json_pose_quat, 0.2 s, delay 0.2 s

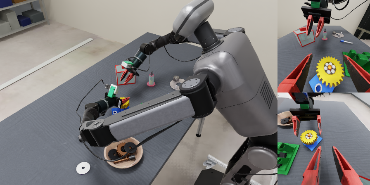R 504 -27 155, 20 79 -58, 98 -19 9, 29. L 453 67 124, -3 -97 -25, -100 3 -1, 78. Camera -140 808 906, 42 -66 -63, -84 -54 0
{"right": {"position": [0.504, -0.027, 0.155], "rotation": [0.259, -0.673, -0.582, -0.376], "gripper": 0.029}, "left": {"position": [0.453, 0.067, 0.124], "rotation": [0.437, 0.548, -0.571, 0.427], "gripper": 0.078}}

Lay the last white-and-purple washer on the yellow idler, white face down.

{"right": {"rotation": [0.259, -0.674, -0.581, -0.376], "gripper": 0.030}, "left": {"position": [0.454, 0.075, 0.124], "rotation": [0.428, 0.548, -0.580, 0.425]}}
